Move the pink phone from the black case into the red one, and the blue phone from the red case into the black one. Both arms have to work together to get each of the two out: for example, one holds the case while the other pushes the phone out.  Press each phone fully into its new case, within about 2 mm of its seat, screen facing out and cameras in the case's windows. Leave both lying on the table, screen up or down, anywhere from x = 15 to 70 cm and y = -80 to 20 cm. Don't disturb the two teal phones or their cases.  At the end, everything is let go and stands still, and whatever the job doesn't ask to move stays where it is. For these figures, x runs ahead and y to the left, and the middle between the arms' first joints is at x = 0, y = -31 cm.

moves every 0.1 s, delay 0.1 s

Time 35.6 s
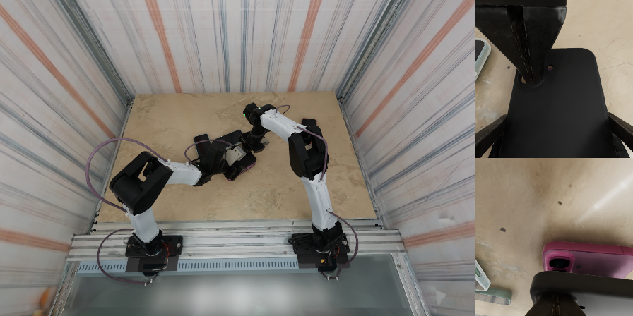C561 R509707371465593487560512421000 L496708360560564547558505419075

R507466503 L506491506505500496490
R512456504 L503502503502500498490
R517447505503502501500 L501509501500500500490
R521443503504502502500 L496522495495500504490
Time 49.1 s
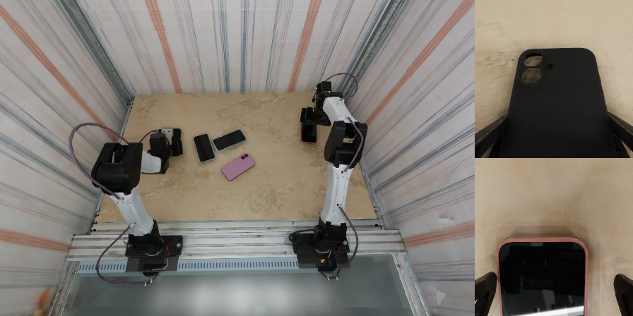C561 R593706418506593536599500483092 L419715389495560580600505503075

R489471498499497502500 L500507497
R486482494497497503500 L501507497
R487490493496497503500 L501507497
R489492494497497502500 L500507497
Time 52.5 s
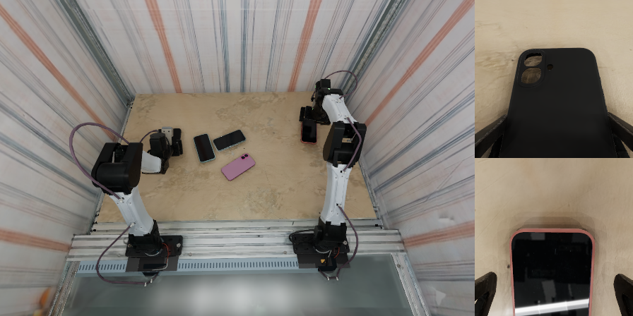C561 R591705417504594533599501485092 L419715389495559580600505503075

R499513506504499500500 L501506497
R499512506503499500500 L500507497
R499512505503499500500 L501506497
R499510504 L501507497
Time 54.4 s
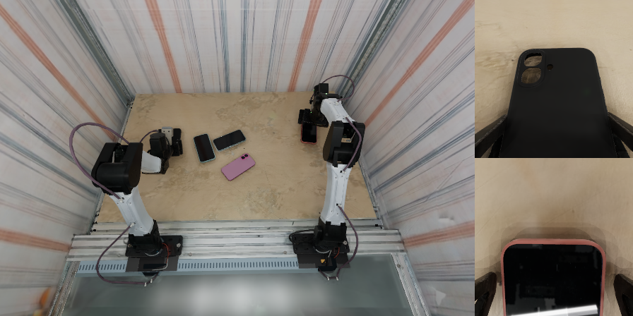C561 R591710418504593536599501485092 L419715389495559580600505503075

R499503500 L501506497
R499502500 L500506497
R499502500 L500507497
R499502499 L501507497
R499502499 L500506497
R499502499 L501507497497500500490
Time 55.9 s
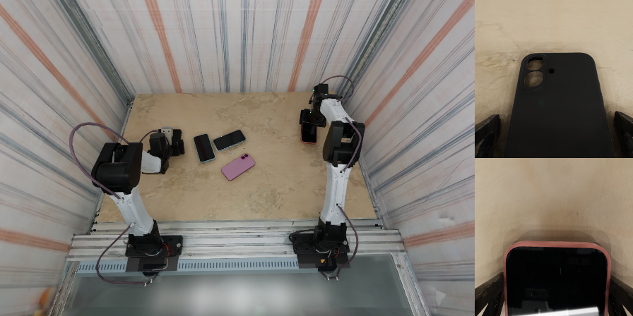C561 R590710419503593536599502485075 L418715389495559580600505503093

R501502498 L502506496497501500500
R501491498 L502507496497501500500
R501481498 L501507496497501500500
R496461497502502503490 L501506496497501500500
R492441499505503506490 L502506496497501500500
R479424499514508516490 L502495497
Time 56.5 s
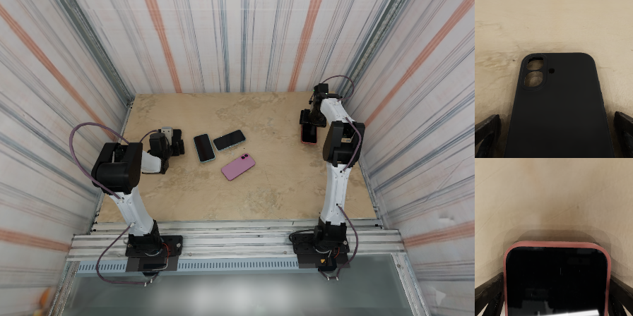C561 R590710418502594534599503485075 L418715389495559580600505503093

R467407501523513525490 L502483497
R457395500530515533490 L504464499498500499500
R451388508535516537490 L508445500501500498500
R448391515536514541490 L527431509507500489500
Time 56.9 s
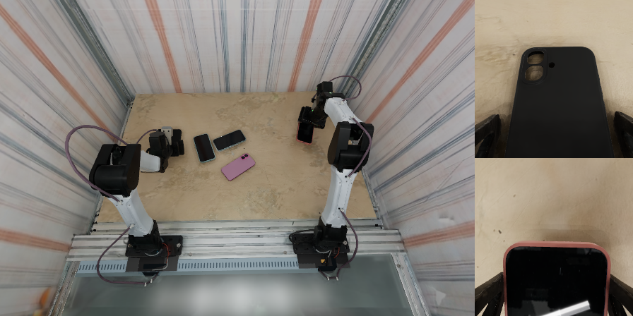C561 R582698412488590542594524476075 L418714387495564577600505503093

R446399516534511544490 L545421519514498480500
R444406513531507547490 L565423523516498470500
R443406511529503549490 L574427522516497464500
R441403509527498550490 L575426522515496459500
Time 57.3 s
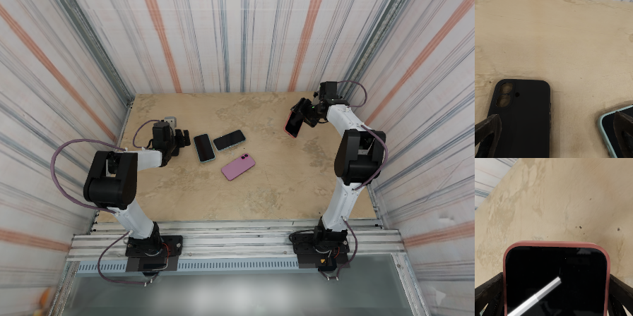C561 R567685411464570562573562472075 L432700390504560580599490502093

R439399507527493550490 L575422524515496456500
R441400504525488546490 L576420525514496453500
R443403500523485543490 L578423524512498452500
R450409497521483537490 L580431524508500450500
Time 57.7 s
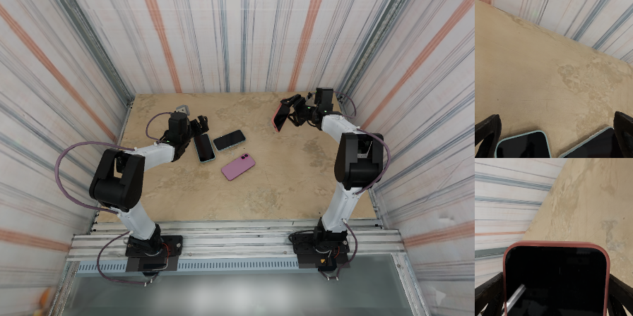C561 R551677412439541568539590480075 L457686397523548584589454502093

R455419494518481533490 L581436523506502449500
R463433492515482527490 L581437522504505449500
R469448492512483522490 L582434520504507449500
R476460493510486517490 L578435517503509451500
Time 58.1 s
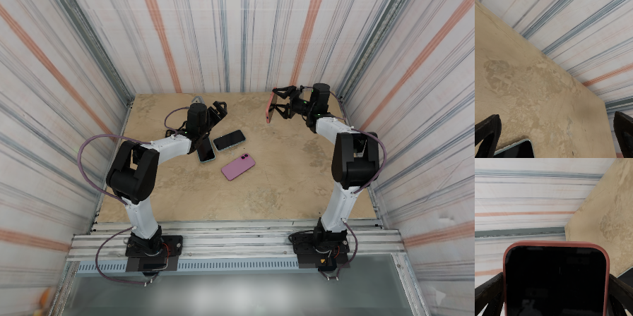C561 R538664412422514561512599493075 L482676404539536584563423504093

R482464493509489513490 L574437514502510453500
R489464494509493509490 L565442509502511458500
R494464495510495506490 L557446506502511463500
R497467497510497504490 L548451499503510470500
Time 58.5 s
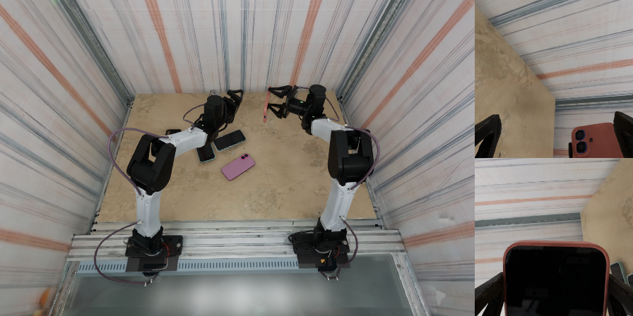C561 R532662412416505554502600494075 L504668410554522581531405506093

R499470498509498503490 L542454494504510476500
R499472498509498503490 L538457488505510481500
R499473498509499503490 L536458485506509484500
R499473499509499502490 L534460482507509487500
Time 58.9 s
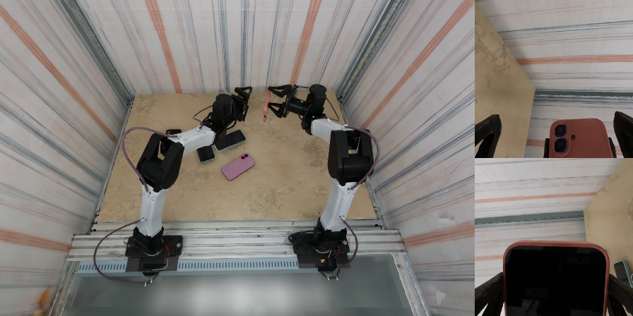C561 R532661411416503554500600495075 L514665410561517578516402509093

R499475499508499502490 L533462481508509489500
R499476499508499502490 L529463482508509490500
R499476499508499502490 L526463484508508491500
R499476499508499502490 L520463488508506491500
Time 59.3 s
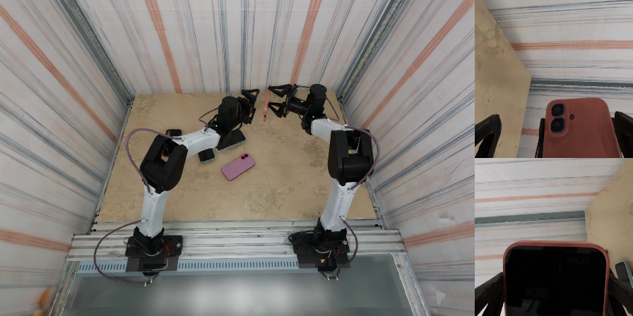C561 R532660411416502553500600495075 L521665405565516574514401509093

R500476499508499502490 L516463492508505491500
R499476499508499502490 L513463494508505491500
R500477499507499502490 L511463495508504491500
R500479499506499501490 L511464495508504491500
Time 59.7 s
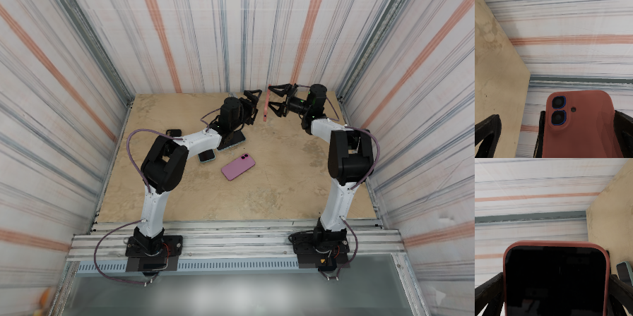C561 R532660411415501553499600496075 L522664404566515574513401509093

R500479499506499501490 L511464494508504491500
R500479499506499501490 L511464495508504491500
R500479499506500501490 L511464495508504491500
R500479499506500501490 L511464495508504491500
R500480500506500501490 L511464494508504491500
R500479499506500501490 L511464494508504491500
R500479500506500501490 L510467494508504492500
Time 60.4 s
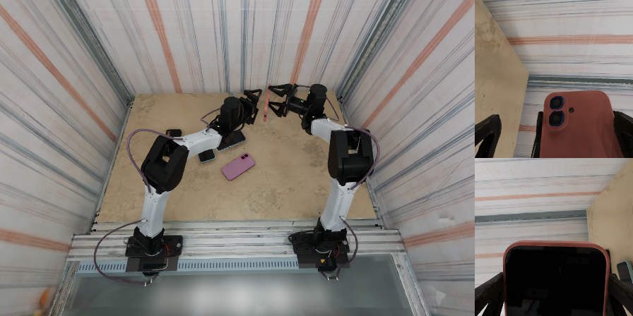C561 R532659411415501553499600496075 L523663404566514574512401508093

R500479500506500501490 L508471495507504493500
R500479500506500501490 L508472495506504494500
R500479500506500501490 L508473495506504494500
R500479500506500501490 L507473495506503494500
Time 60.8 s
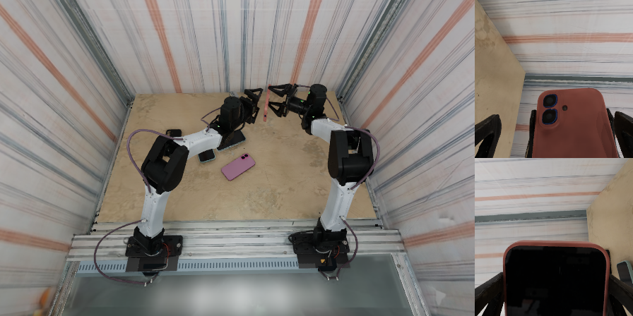C561 R532659411415501553499600496075 L523662404567512573511401507093

R500480499506500501490 L507474495506503494500
R500480499506500501490 L507474495506503494500
R500481500506500501490 L507474496506503494500
R500482499505500501490 L506474495506503494500
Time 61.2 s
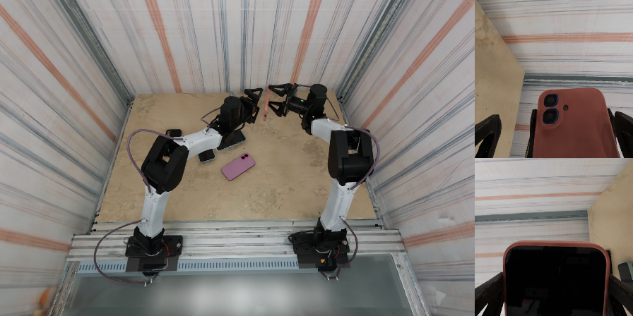C561 R532659411415501553499600497075 L524662404567512573511401507093

R500483499505500501490 L506474495506503494500
R500484499505500500490 L507474495506503494500
R500485499504500500490 L507475495506503494500
R500485499504500500490 L506474495506503494500
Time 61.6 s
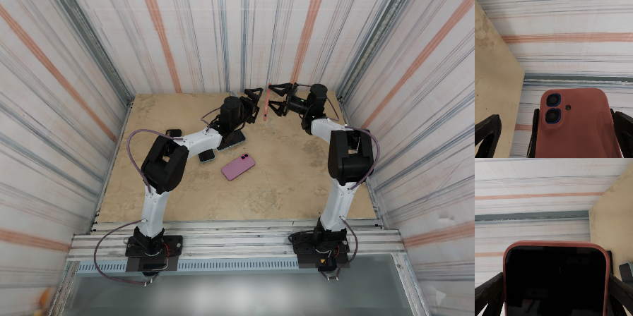C561 R532658411415500553499600498075 L524662404567512573511401507093

R500485499504500500490 L507474495506503494500
R500485499504500500490 L507475495506503494500
R500485499504500500490 L507475495506503494500
R500485499504500500490 L506475496506503494500
R500485499504500500490 L506475495506503494500
R500485499504500500490 L507475495506503494500
R500487499503500500490 L507475495506503494500
R500489499 L507475495506503494500
R500490498 L507475495506503494500
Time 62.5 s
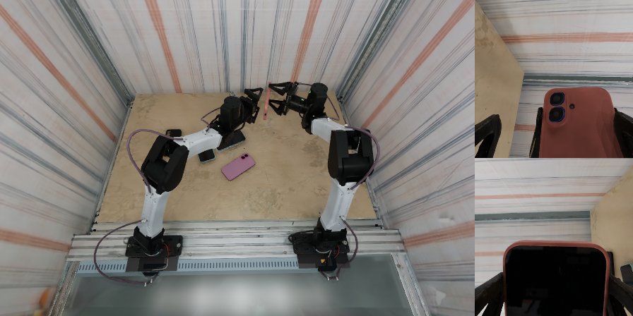C561 R532657412415499553498600500075 L524661404567512573511401506093

R500491498 L506475495506503494500
R500492498 L506477496505503495500
R500492498 L504481497504502496500
R500492498 L503485498503502497500
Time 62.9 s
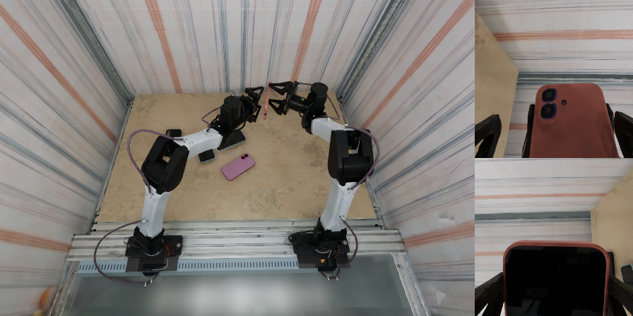C561 R532657412415499553498600500075 L525659404568508572508400504093

R500492498 L502487497502501498500
R500493498 L502488498502501498500
R500493498 L502488498502501498500
R500497499 L502488498502501498500
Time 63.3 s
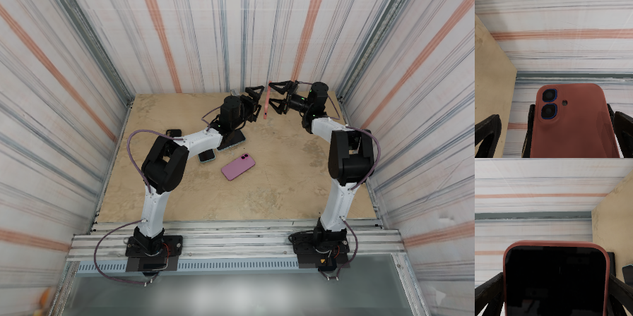C561 R532655412415498553498600501075 L525658404569508572508400503093

L502489498502501498500
L502489498
L502490498
L501490498
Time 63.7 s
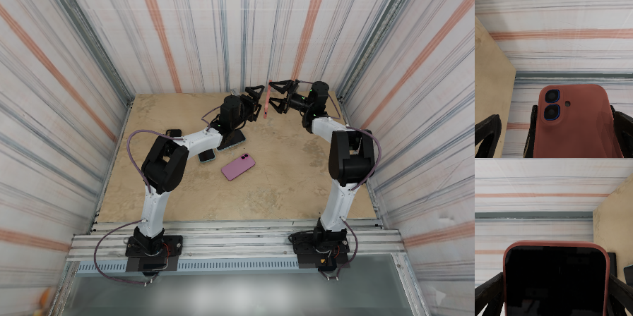C561 R532654411415498553498600502075 L525658404569507572507400503093

L501491498
L505489495501502497500
L509487492501504496500
L513486489501505496500
L514486488502505497500
L513487488502504497500
L512489489502504498500
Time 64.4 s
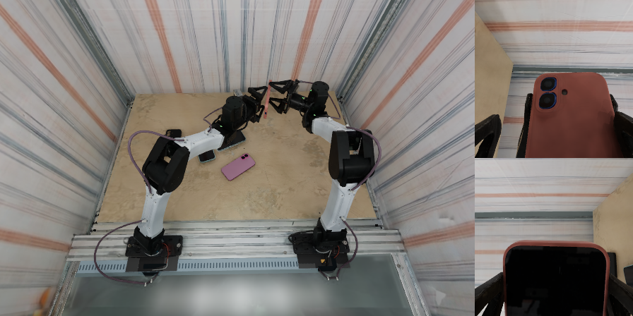C561 R532654411415498553498600502075 L528657402571506570505400504093

L512489489502504498500
L511489489502504498500
L511489489502503498500
L511489489503503499500
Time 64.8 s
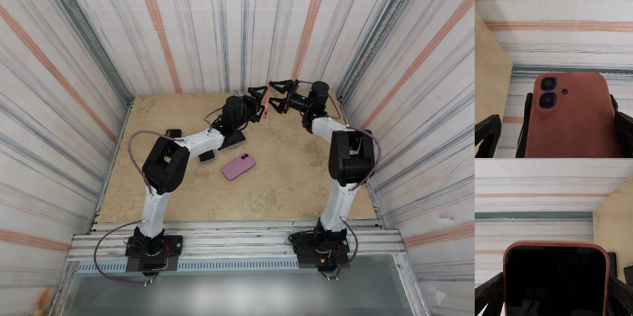C561 R532654411415498553498600502075 L528657402571506570505400504093

L511489490503503499500
L511489490503503499500
L511489490503503499500
L511489490503503499500
L511489490503503499500
L511489490503504499500
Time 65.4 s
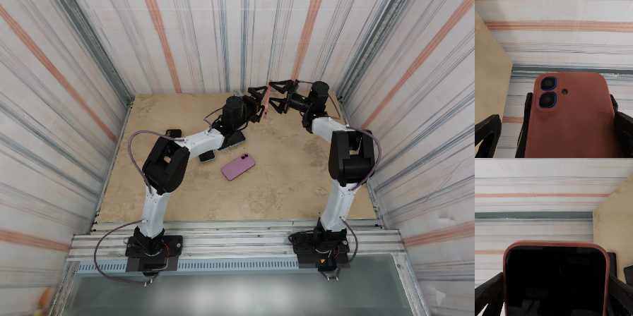C561 R532654411415498553498600502075 L528657402571506570504400504093

L510489490503504499500
L510489490503504499500
R500502500 L509490491503504499500
L509490491503504499500
L509490491503504499500
L510490490503504499500
L509490491503504499500
L509490491503504499500
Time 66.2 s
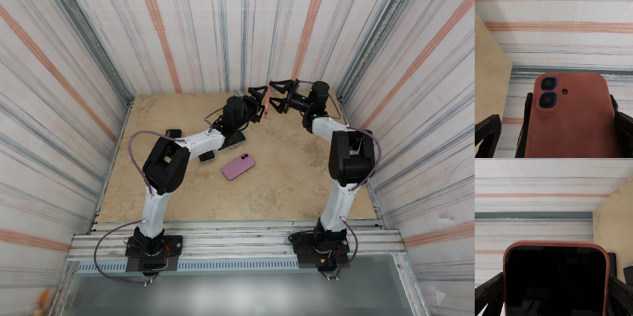C561 R532654411415498553499600502075 L528657402570506571504400504093

L509490491503505499500
L509490491503505499500
L510490490502505499500
L509490490503505499500
L509490491503505499500
L509490491503505499500
L510490490503505499500
L505489495503504499500
L500489499503502499500
L497488501503502499500
L494488503503501499500
L495488503503501499500
L495488502503501499500
L495488502503501499500
L495488502503501499500
L495488502503501499500
L495488502503501499500
L495488502503501499500
L495488502
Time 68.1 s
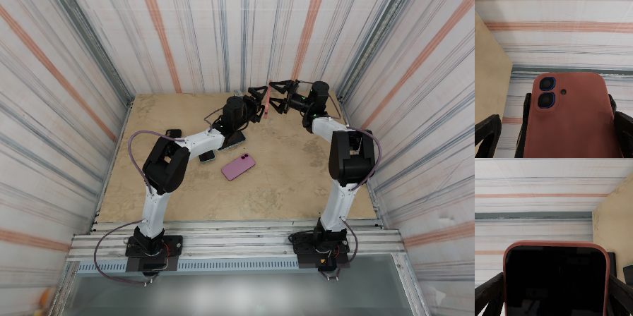C561 R532654411415498553499600501075 L528657401571506570504400504093

L496489502
L496490502
R501498500 L494498503
R501498500 L492503504498497501500
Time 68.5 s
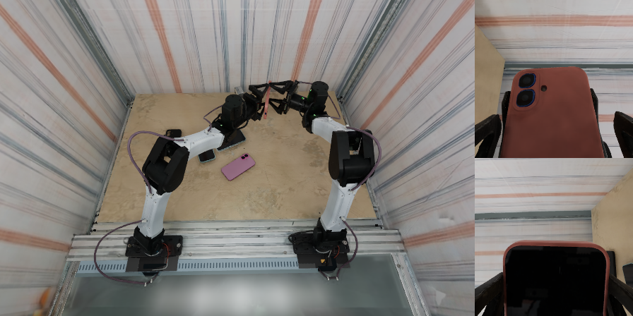C561 R531655411415499553499600500075 L529653401573502568503400500093

R501498500 L492504504498497501500
R501498500 L492505504497496501500
R501498500 L493505504497496501500
R501498500 L492504504497496501500
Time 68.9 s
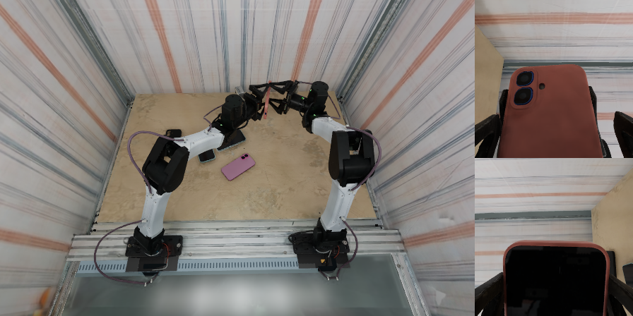C561 R531655411415499553499600500075 L529653401574502567502400500093

R501498500 L491504505497496501500
R501498500 L491505505497496501500
R501498500 L492505505497496501500
R501498500 L492505504497496501500
R501498500 L492505504497496501500
L492505504497496501500
L492505504497496501500
L492505504497496501500
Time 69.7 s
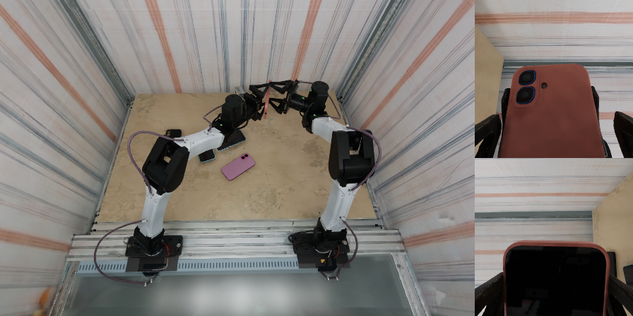C561 R531654411415498553499600501075 L529653401574502567502400500093

L493505504497496501500
L494505503497496501500
L495505502498497501500
L495505502497497501500
L494505502497497501500
L494505503497497501500
L495505502498497501500
L495505502498497501500
L495505502497497501500
L495505502497497501500
L495505502497497501500
L495505502497497501500
L495505502498497501500
L495505502498497501500
L495506502498497501500
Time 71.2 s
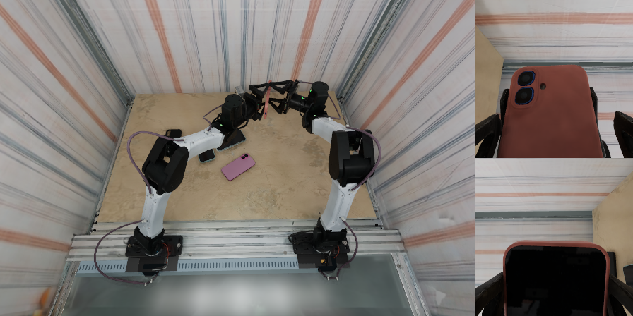C561 R531654411415498553499600501075 L529652401574502567502400500093

L496507502497497501500
L496507502497498501500
L497507502497498501500
L497507501498498501500
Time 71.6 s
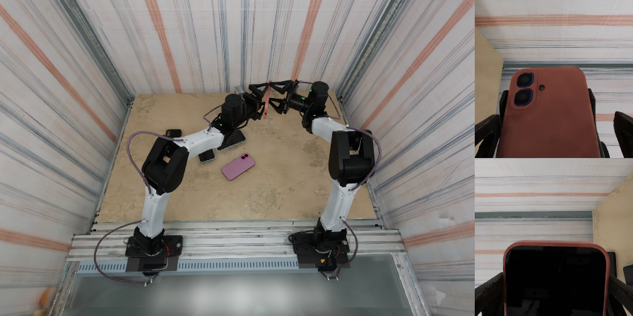C561 R531654411415498553499600501075 L529652401573502568502400500093

L497506501498498501500
L497506501498498501500
L501508498498499501500
L505510495498500501500
L507510493
L509510492498501501500
L508510492
L505510495
L501510498
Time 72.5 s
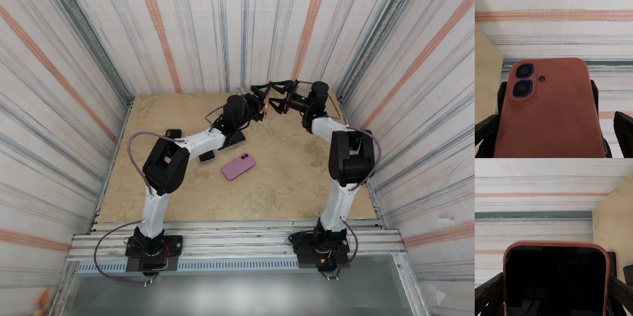C561 R531654411415498553499600501075 L531652399574502567503400500093

L500510499
L500510499
L500510499
L500510499
L500509499
L500507499
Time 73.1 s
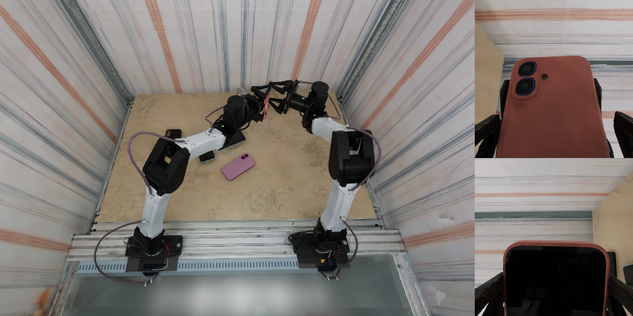C561 R531654411415498553499600501075 L531653399574503567503400501093

L500504499
L500503499
L500502499
L501501500
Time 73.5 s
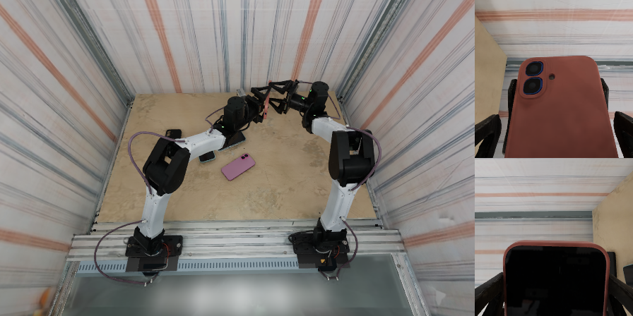C561 R531654411415498553499600501075 L531654399574504567504400501093

hold
hold
L501501500499500500462
L501501500499500500462
L501501500499500500480
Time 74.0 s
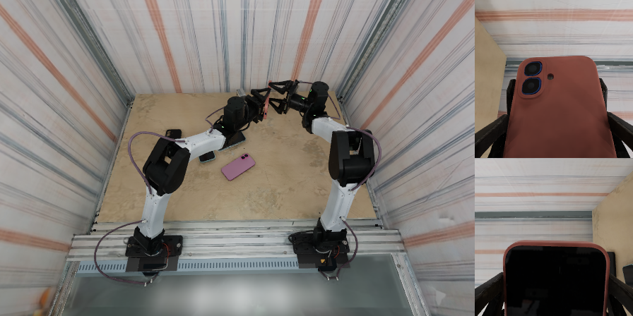C561 R531655411415498553499600502075 L531654399574503567503400501076

L501502500499500500481
L501502500499500500481
L501502500499500500481
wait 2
R500499501501500500519
R500499501501500500519
R500500501500500500515
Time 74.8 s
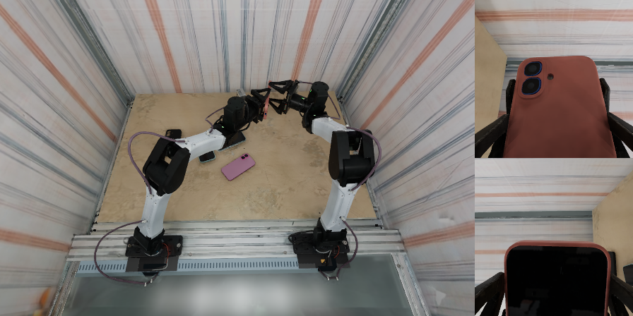C561 R531654411415498553498600501085 L531655399574505567504400502075

L500496500
L500496500
L500496500
R510502499 L500496500
R521504497 L500496500
R536507492499500500500 L500495500
R552510488497501499500 L499496501
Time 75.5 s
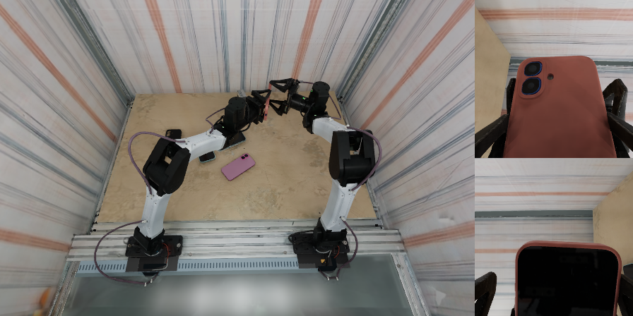C561 R534655411415498552498600502092 L531656398574506567505400504075

R554516481490503498500 L499500494504501504490
R548519474484504496500 L500504486507502510490
R537526467476505494500 L501510472512505520490
R532533464471506492500 L502504460518507527490
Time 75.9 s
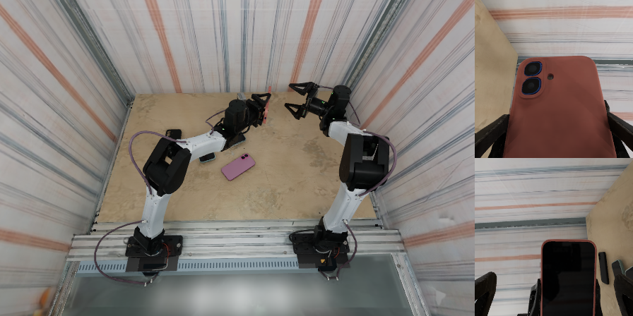C561 R552655406419503558500600495092 L531662396574511566511401504075

R528542462466506491500 L503500450524511532490
R525551461463507489500 L503499447528513536490
R520554460461507487500 L502507447530515539490
R517548460462506485500 L501518448530516541490
